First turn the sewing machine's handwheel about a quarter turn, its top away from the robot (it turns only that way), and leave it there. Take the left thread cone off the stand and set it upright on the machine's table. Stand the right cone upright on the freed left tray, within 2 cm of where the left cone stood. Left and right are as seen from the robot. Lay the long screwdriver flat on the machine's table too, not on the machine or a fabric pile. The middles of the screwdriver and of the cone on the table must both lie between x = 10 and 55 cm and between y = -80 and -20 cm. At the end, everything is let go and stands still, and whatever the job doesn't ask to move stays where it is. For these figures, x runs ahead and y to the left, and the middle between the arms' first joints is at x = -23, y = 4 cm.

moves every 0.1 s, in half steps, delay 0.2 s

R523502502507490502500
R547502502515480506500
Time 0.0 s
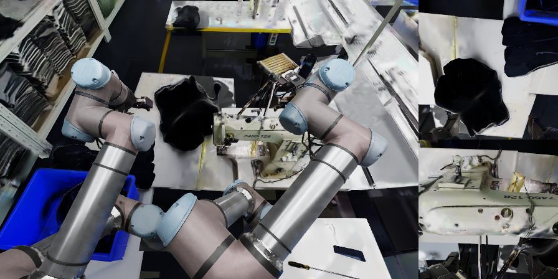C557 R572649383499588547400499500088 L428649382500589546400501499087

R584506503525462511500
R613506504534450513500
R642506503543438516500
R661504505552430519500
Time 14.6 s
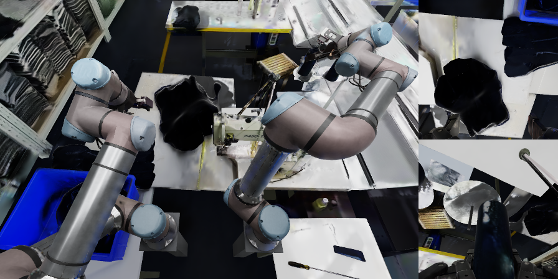C557 R619651468470571564409499459049 L428649382500589546400501499087

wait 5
R522498479500496500490
R542498459502494499490
R576498425502490499490
R603496399502486499490
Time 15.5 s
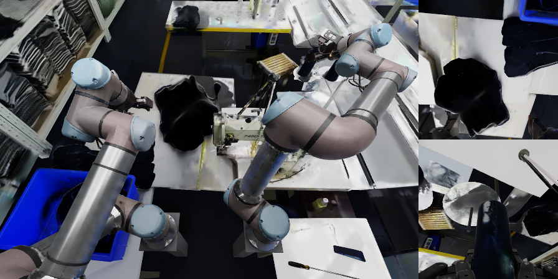C557 R620652467470571563409498459049 L428649382500589546400501499087

R624498377502484499490
R638502362503482500490
R639522361504482499490
R636542364504480499490
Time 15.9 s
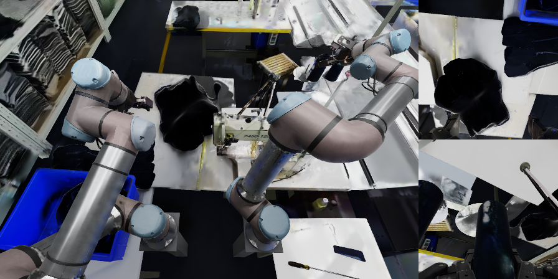C557 R631652456467571562411498454049 L428649382500589546400501499087

R622580378502482499490
R610612394502482499490
R586640416502484499490
R568664432500486500490
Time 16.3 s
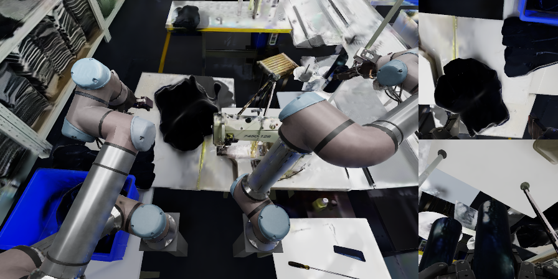C557 R648657440462571560415499447049 L428649382500589546400501499087

R545678454500490500490
R529686470500494500490
R516692481
R508694491
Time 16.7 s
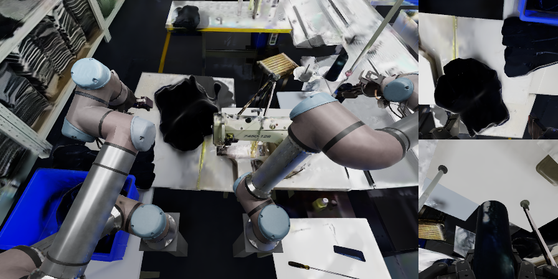C557 R657675432459571558418500442049 L428649382500589546400501499087

R503694495
R500694497
R500696497
R499696498
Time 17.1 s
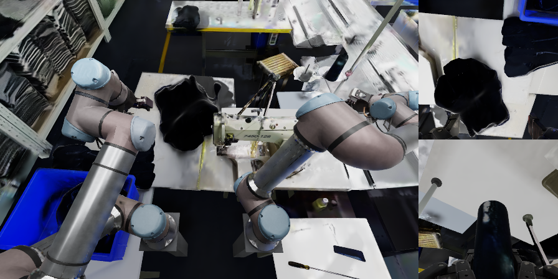C557 R658698430458571557419500442049 L428649382500589546400501499087

R497694497
R497692497
R497680497
R499668498
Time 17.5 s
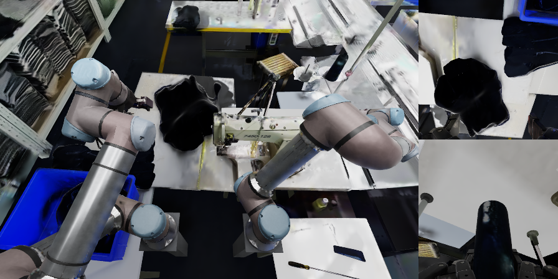C557 R659722430458571557419500441049 L428649382500589546400501499087

R499644498
R499622498
R499592498
R499570498
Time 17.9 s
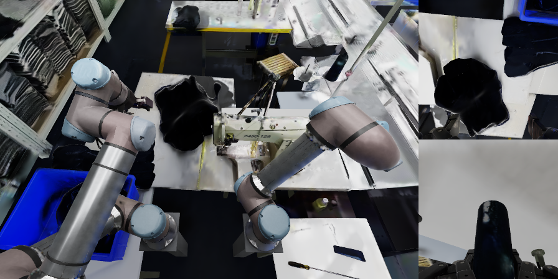C557 R658742430458571557419500441049 L428649382500589546400501499087

R499544498
R499528498
R499514498
R499508498
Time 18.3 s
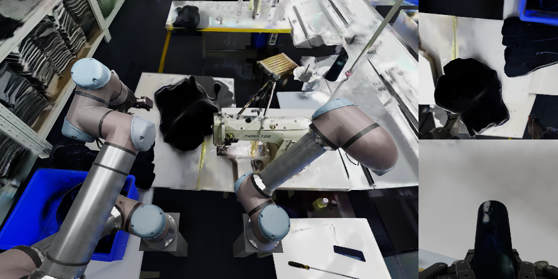C557 R658751430458571557419500441049 L428649382500589546400501499087

R499504498
hold
hold
hold
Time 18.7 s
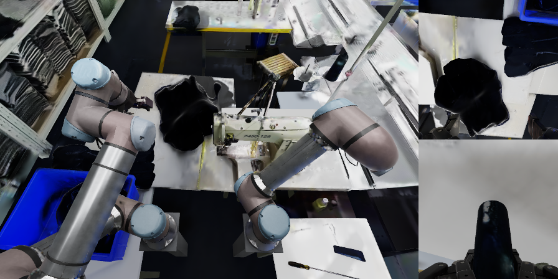C557 R658752430458571557419500441049 L428649382500589546400501499087

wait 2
R501500502500500500531
R501500502500500500531
R501500502500500500531
R501500502500500500531
R501498502500500500531
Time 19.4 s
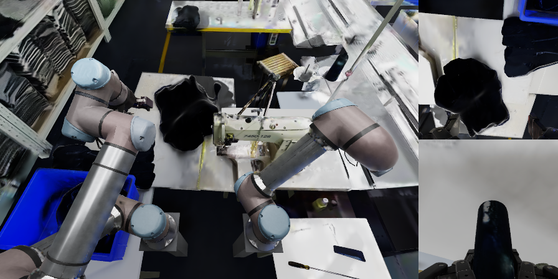C557 R658753430458571557419500441049 L428649382500589546400501499087

R500498500500500500517
hold
hold
hold
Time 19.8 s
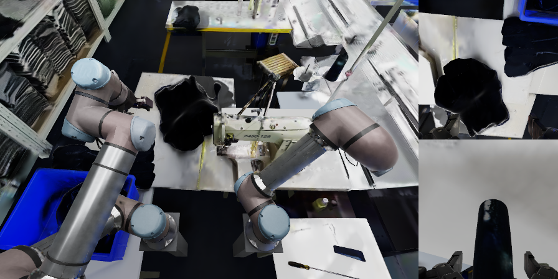C557 R658753430458571557419500441080 L428649382500589546400501499087

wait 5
R503472497500500500508
R505444496500500500508
R509398495500502500508
R513358494502506499508
R515324496502510499505
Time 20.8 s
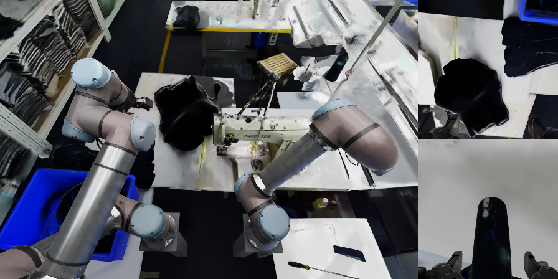C557 R658750430458571557419499442082 L428649382500589546400501499087

R516300497502516499500
R516284500500520500500
R514276501500524500500
R512272505500526500500
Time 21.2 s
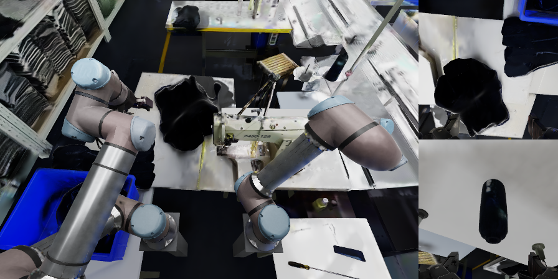C557 R660731429460570559417500445088 L428649382500589546400501499087

R511270507500528500500
R510270512500534500500
R510270518500538500500
R507274530500546500500
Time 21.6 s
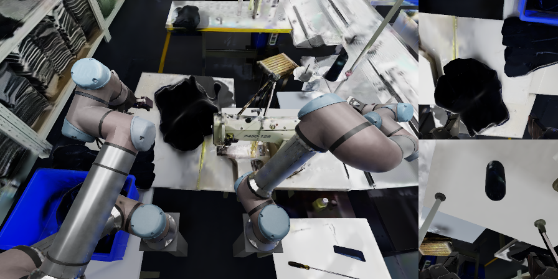C557 R661704430467571563411500454088 L428649382500589546400501499087

R505276540500552500500
R499288561502560499500
R492296577502566499500
R482320596502568499500
